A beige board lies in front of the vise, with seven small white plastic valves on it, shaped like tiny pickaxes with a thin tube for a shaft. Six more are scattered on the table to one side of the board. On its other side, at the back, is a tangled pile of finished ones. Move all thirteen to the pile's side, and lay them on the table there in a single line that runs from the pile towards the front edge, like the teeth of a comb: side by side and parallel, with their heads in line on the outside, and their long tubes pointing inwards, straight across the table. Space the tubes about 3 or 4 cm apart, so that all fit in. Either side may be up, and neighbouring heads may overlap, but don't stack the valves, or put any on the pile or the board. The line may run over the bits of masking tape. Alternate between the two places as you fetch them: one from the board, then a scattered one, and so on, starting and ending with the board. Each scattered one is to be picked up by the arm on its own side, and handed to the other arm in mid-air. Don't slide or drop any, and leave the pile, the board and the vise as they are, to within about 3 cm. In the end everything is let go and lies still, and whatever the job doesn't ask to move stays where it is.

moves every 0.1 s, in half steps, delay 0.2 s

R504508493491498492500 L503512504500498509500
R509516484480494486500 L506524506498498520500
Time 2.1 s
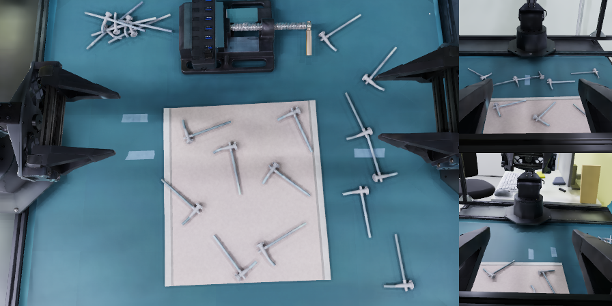C577 R539620292400497501501498600070 L457625289600505501501503400070

R517538461458488469500 L516552516495494545500
R524550440440482455500 L524570527493490565500
R533562422429484439500 L529590535491486582500
R536560415424488432500 L529600537487484592500
R539562414432496425500 L531606538485482595460
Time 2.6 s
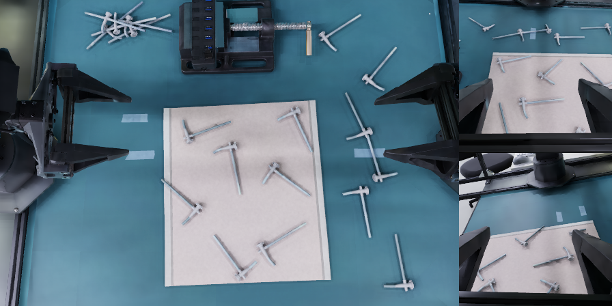C577 R543630286402520493498528596070 L459638292593536505505501400070

R540562417442502424500 L531604538486482598460
R539566419454508419460 L531602538485482595473
R539566419459514417460 L530598540484482594492
R539566419470522419475 L527582534484484581500
R540564417476528420494 L523566529487486568500
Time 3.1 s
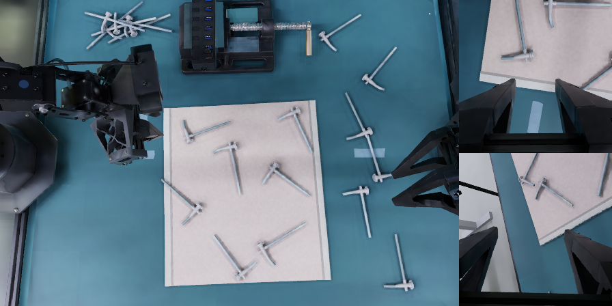C577 R552648269428564473533566567046 L464664300540592506519498402031

R540564417490534423500 L519538520492490543500
R539564419500538427500 L513520514496492528500
R539564419512542433500 L511500509499496511500
R540564421519546437500 L509490505
R535554430523542451500 L507482504
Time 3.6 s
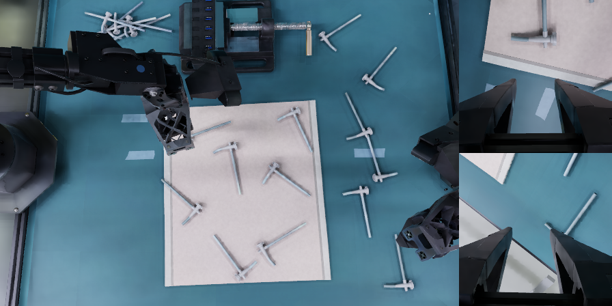C577 R562666252471593478584536539031 L466679304497600500528501404030

R530544439524536461500 L507482504
R521528454520526477500 L507482504
R514514467514516487500 L505484503
R506502481506506494500 L504486500
R501494489 L504488500
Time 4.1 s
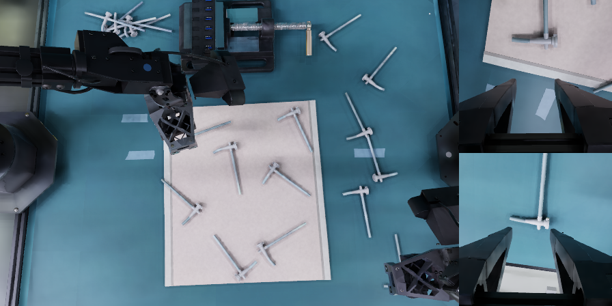C577 R569678240500600498599500512031 L467679305495600500528501404030

R499490493 L502492501
R499490493 L501496498
R499490493
R499490493
R501490494
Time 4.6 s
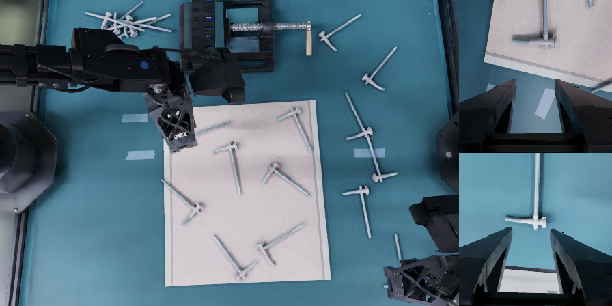C577 R570679239502600500599498510031 L467677305497600500528501404030

R500492496
R499494497
R498496499
hold
hold
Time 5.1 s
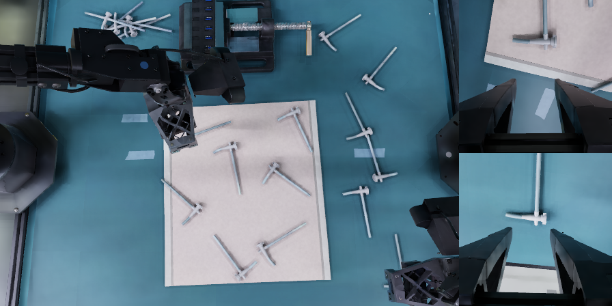C577 R570678238502600500599498511031 L467677305497600500528501404030

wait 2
L509508500
L518516501499498502500
L535542504
L547564501499496502500
L543572501
L533568498499498502500
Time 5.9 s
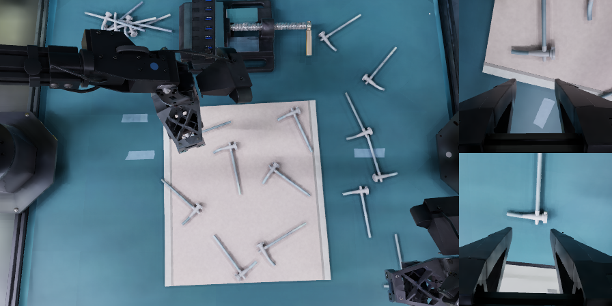C577 R570678238502600499599498511031 L472682306497600500530501405030

L520554497
L512546495
L506534494
L503526495
L500518496
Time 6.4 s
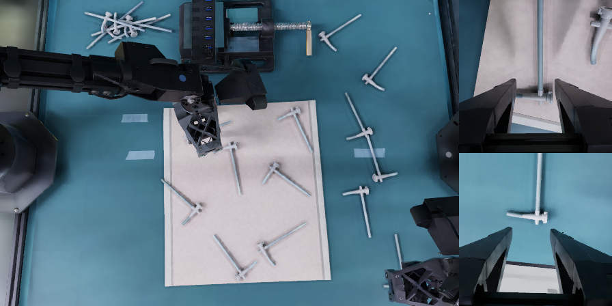C577 R570678238502600499599498511031 L477692306497600500531501405030

L498514495
L497512494
L496512495
L496512495
L496508495
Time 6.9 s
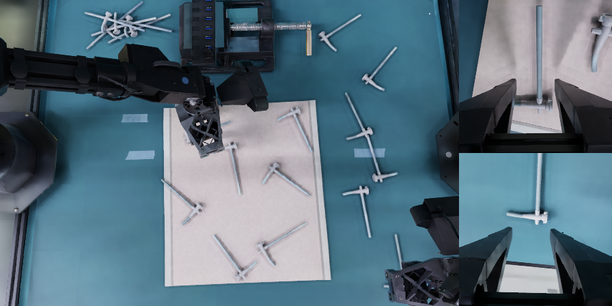C577 R570678238502600499599498511031 L477693306498600500531501405030

L497504496
L497502498
hold
L498506499
L497508501
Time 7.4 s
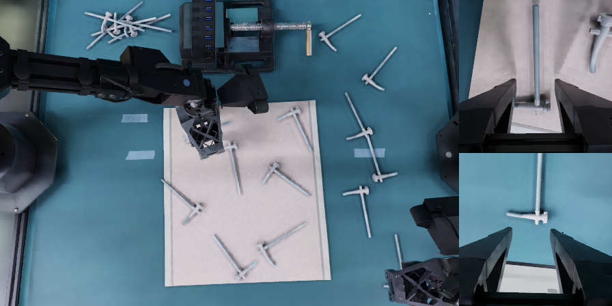C577 R570678238502600499599498511031 L477694306497600500531501405030

L498510499
L496512500
L498510499
L497510501
L496512500
L496512500
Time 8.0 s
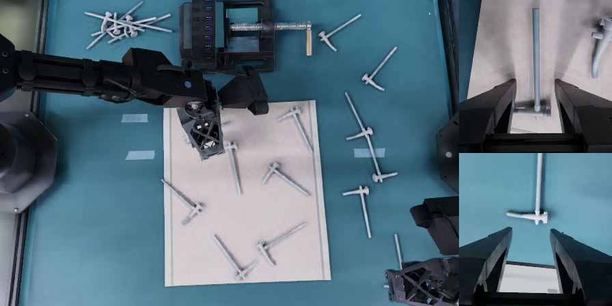C577 R570678238502600499599498511031 L477696306497600500531501405030

L500500500
L500500500
L500498500
hold
L500498500500500500470
L500498500500500500470
L500498500500500500484
hold
